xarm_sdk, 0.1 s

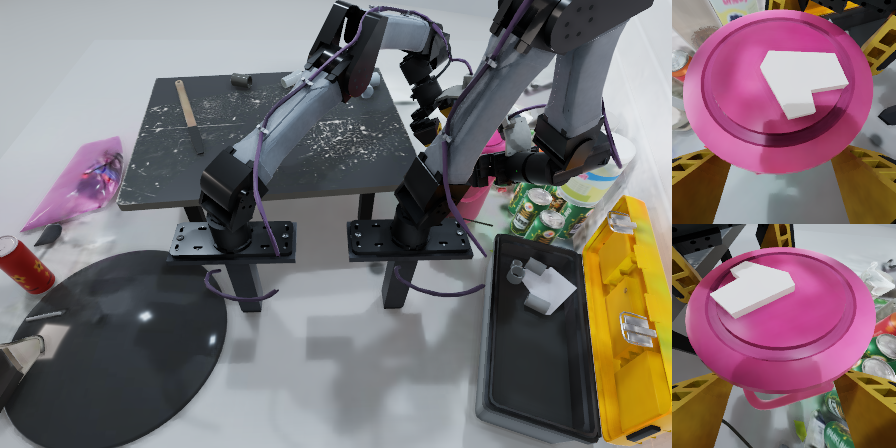R 207 -364 206, 77 18 -61, 24 -97 1, 93. L 310 -297 210, -43 -53 -73, -78 63 0, 93. Camera -409 2 749, 64 -4 -76, -4 -100 2
right.set_servo_cartesian([206.9, -364.5, 205.5, 179.1, -52.2, 14.6])
right.set_gripper_position(850)
left.set_servo_cartesian([310.4, -296.7, 209.9, -179.8, -43.1, -129.2])
left.set_gripper_position(850)

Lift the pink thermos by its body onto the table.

right.set_servo_cartesian([206.3, -357.2, 193.0, 182.4, -51.1, 11.0])
left.set_servo_cartesian([307.9, -301.8, 211.3, -178.9, -42.3, -129.3])
